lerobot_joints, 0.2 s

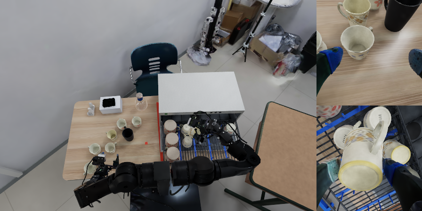R joints 43 82 -54 112 68 28 -58, 261 -215 230, 26 24 -94, 85 -51 10, 55. L joints 29 -64 33 72 -59 -13 -44, 201 321 106, 87 -23 -43, -21 -97 8, 91. Camera -129 16 1263, 50 -2 -87, -7 -100 -2
{"right_j1.pos": 43.5, "right_j2.pos": 81.9, "right_j3.pos": -53.6, "right_j4.pos": 112.2, "right_j5.pos": 68.2, "right_j6.pos": 28.2, "right_j7.pos": -57.7, "right_grip.pos": 60, "left_j1.pos": 29.3, "left_j2.pos": -64.4, "left_j3.pos": 32.9, "left_j4.pos": 72.2, "left_j5.pos": -58.8, "left_j6.pos": -12.5, "left_j7.pos": -43.7, "left_grip.pos": 99}

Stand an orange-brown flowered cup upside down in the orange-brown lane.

{"right_j1.pos": 46.2, "right_j2.pos": 77.2, "right_j3.pos": -54.5, "right_j4.pos": 104.0, "right_j5.pos": 72.5, "right_j6.pos": 28.6, "right_j7.pos": -74.3, "right_grip.pos": 15, "left_j1.pos": 25.7, "left_j2.pos": -60.7, "left_j3.pos": 33.0, "left_j4.pos": 69.0, "left_j5.pos": -59.3, "left_j6.pos": -7.9, "left_j7.pos": -37.9, "left_grip.pos": 100}
